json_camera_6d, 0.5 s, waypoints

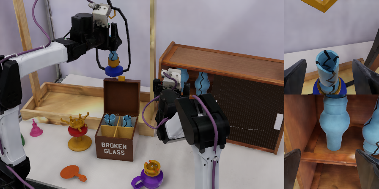R 118 -26 1206, 25 -69 68, 97 14 -21, 74. L -114 -210 1246, 46 -40 79, 89 26 -38, 60. Camera 884, 0 -83 -55
{"right": {"position": [0.118, -0.026, 1.206], "rotation": [-0.054, -0.711, -0.701, 0.968, 0.135, -0.211], "gripper": 0.074}, "left": {"position": [-0.114, -0.210, 1.246], "rotation": [0.051, -0.879, -0.474, 0.887, 0.258, -0.383], "gripper": 0.060}}

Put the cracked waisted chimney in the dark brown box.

{"right": {"position": [0.118, -0.026, 1.206], "rotation": [-0.052, -0.712, -0.700, 0.968, 0.136, -0.209], "gripper": 0.074}, "left": {"position": [-0.113, -0.215, 1.244], "rotation": [0.049, -0.877, -0.479, 0.886, 0.260, -0.385], "gripper": 0.014}}
